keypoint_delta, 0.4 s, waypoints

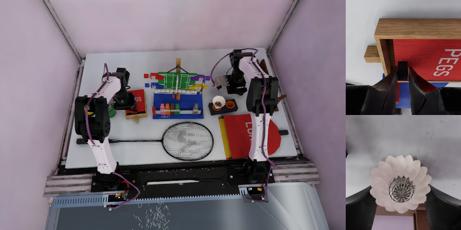R 344 959 664, 3 100 0, -15 0 99, 62. L -212 928 530, 0 100 0, -14 0 99, 14. Camera 978, -1 88 47, 100 2 0

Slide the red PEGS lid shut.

R500500500500500500500500500 L499514472498500465494497493
